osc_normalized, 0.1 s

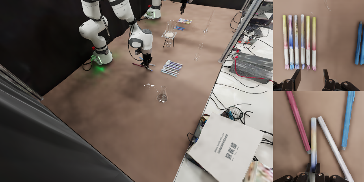R 419 -405 17, 0 0 -100, 19 98 0, 10. L 355 545 121, 0 0 -100, 5 -100 0, 44. Camera 886 -1148 840, -38 45 -81, 82 56 -8

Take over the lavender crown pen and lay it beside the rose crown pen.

[0.010, 0.015, 0.090, 0.001, 0.001, -0.009, 0.99, 0.000, 0.000, 0.000, 0.000, 0.000, 0.000, 0.00]
